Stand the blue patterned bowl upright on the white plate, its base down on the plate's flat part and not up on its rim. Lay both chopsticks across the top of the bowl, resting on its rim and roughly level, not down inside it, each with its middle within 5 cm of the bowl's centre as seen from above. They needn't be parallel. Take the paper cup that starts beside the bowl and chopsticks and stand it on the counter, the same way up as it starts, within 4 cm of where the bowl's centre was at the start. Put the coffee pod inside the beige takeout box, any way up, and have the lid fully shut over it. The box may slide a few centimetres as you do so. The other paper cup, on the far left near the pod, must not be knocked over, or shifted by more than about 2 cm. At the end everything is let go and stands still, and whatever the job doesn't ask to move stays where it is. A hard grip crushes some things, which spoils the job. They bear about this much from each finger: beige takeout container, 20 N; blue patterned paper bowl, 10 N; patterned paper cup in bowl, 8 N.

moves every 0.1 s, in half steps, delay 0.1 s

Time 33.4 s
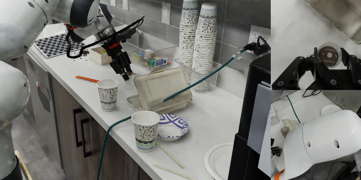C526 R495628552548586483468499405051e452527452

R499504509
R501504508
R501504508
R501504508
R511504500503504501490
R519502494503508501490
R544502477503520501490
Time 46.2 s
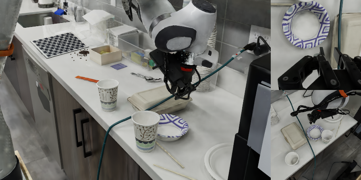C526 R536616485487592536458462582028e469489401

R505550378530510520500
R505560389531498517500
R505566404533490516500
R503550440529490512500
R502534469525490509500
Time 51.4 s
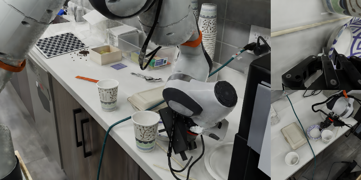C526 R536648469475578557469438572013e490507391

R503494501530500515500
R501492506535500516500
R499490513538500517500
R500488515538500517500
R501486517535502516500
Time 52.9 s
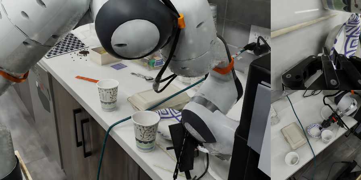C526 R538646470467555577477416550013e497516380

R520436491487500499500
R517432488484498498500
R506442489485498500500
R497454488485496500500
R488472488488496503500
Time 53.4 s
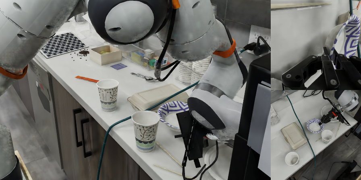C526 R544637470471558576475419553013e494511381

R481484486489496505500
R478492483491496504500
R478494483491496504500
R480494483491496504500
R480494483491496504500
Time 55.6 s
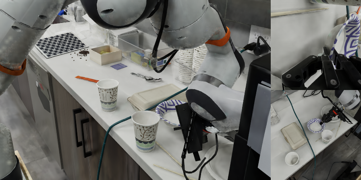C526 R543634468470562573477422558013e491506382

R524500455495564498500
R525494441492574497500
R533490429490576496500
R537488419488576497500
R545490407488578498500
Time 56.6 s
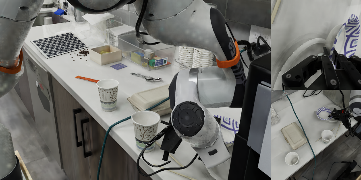C526 R563635443539567563538425555013e485499376

R539528403481554512500
R526538428480540515500
R509542459481524517500
R498548479480512519500
R490550491481506521500
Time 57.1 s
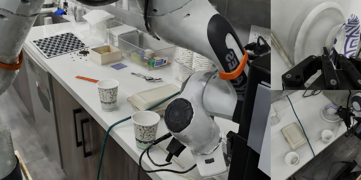C526 R571639427552573544556432546013e486500380

R489550494482504523500
R489544494485504522500
R489536494486504519500
R490528496491502515500
R488522498492502512500
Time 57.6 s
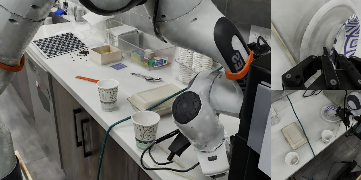C526 R571644426547580537562440551013e489503383

R487518499494502511511
R485516500496502510511
R485516500496502510508
R487514501497500508500
R492510501
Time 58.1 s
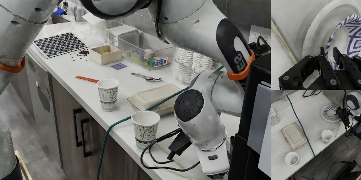C526 R570645426545582535564443551024e490505383

R496506500
hold
hold
R501498497
hold
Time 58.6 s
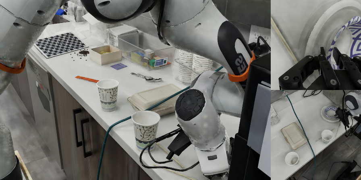C526 R570647426543583535565445552024e491506383

hold
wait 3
R495492498
R494488496
R485468491
R478450485
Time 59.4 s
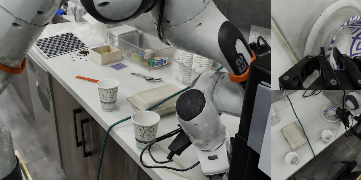C526 R570646426543583535565444552024e490505382

R466418482
R455394482
R448380485499500498508
R445376489499500498508
R450400489499500498506
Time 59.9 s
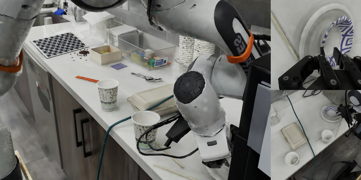C526 R567633425543583535565445551029e484498377

R454426489
R463460490
R470484491
R475496493
R480498493
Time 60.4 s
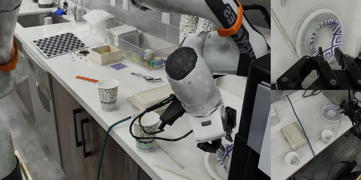C526 R563622424543583535565444552032e477491373

R483496496
R488494497
R493492499
R498492501
R502494504
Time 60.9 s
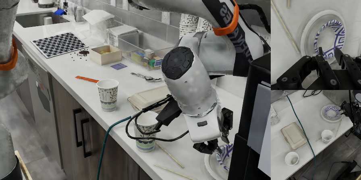C526 R561622423543584535566445552032e475490374

R503498503
hold
R503502501
hold
hold
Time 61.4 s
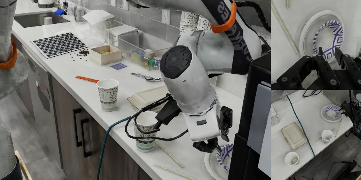C526 R561621424544583535565444552032e474489374

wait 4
R501504502
R501504502
R502504504e502502504
R502502504497498499500e501500508
R502502506497494497500e499498513
R504500509496490495500e494494522
R507498510492486492500e489490531
R504494514492484491500e482486538
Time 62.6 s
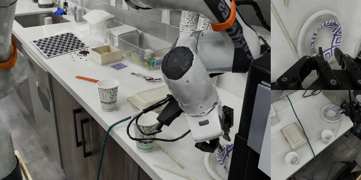C526 R562621424544582536562443554032e474489375

R502486519492480491500e474480546
R501474523491478489500e463472551
R495466530491474489500e454468555
R489460540491472489500e446464556
R478456546492468491500e438462555
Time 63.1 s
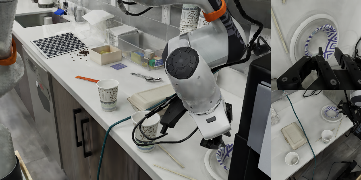C526 R564620430543582539550443565032e473488381

R469454550491466493500e433462552
R458454555490464498500e429462548
R446454556489462500500e424462541
R433456557488462503500e422462536
R422460553487464505500e419464528
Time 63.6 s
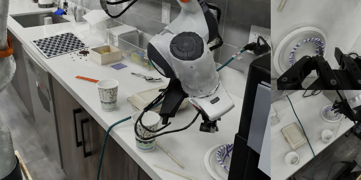C526 R559615442534583544531446578032e465483389

R411464547486464508500e418466522
R404466539485466511500e417466514
R398470531481468512500e416468507
R396472521479470513500e419470500
R394474512479472513500e421474492
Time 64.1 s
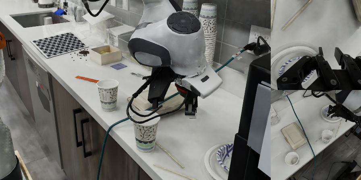C526 R543612453517589542514456589032e454479393

R397476503477474512500e425476486
R403480491476478510500e429478480
R409480485476480510500e434480478
R415482480477484508500e440482476
R427482477479486507500e445484473
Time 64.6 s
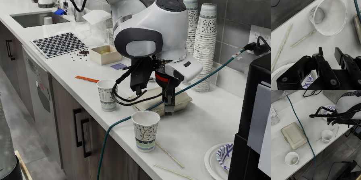C526 R524611454503596528502472596032e444476393

R436482477482488503500e451488471
R445482478484490503500e457490471
R455482480487492501500e462490473
R465482484489494500500e468492477
R478482490494496501500e476494480
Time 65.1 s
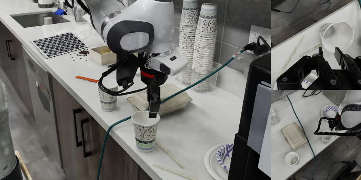C526 R513612450499599515495485599032e438474390

R489482494e482496484
R495482498
R498482501
R500482500
R501484502
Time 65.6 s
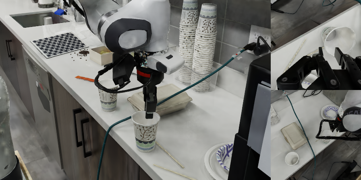C526 R511611449498599513494487599032e436474389

R501488502
R501492502
R500498500
hold
hold
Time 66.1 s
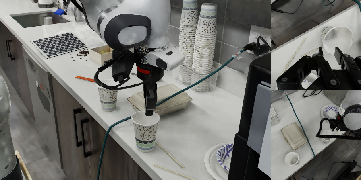C526 R511609449498599514494486599032e435473387

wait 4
R501508502
R501514502
R500532504
R501546506
R504564509
R505574513
R507578517
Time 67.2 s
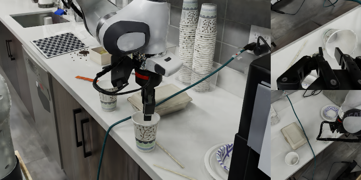C526 R510614448498599512494488599032e438474390

R508578518
R508570518
R510560518
R510546519
R512532519
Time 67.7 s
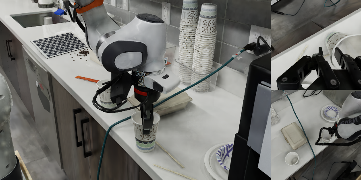C526 R509626449498599512495488599032e445477396

R513520521
R515512520
R512508519506498498475
R512508519506498498475
R512508517506498498478
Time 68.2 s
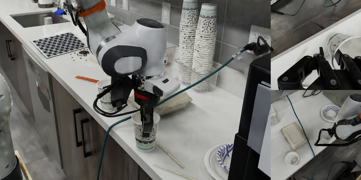C526 R509628449498599512495488599024e448478398

R512508512504498498489
R509506507
R507504501
R504502498
hold
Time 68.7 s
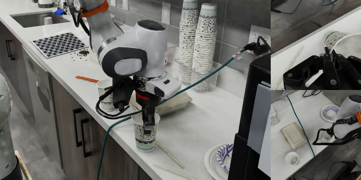C526 R511629451498599514494486599007e449479400

hold
hold
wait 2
R499498498502502499500
R500498500504502500500
R498498501513500501500
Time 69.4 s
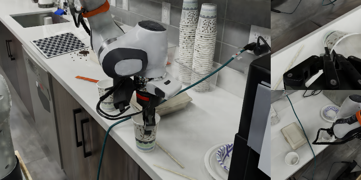C526 R511630451498599514494485599007e450479400

R496498502520500500500
R498498501526500500500
R498500501530498500500
R497500499530498500500
R498498501529498501500
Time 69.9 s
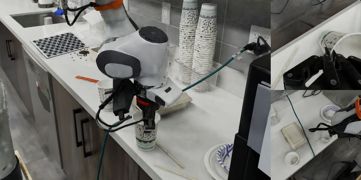C526 R511629453498595530495470595007e450479399

R497498503522498501500
R499498509517498504500
R500498511512498502500
R500498511507498501500
R499496509
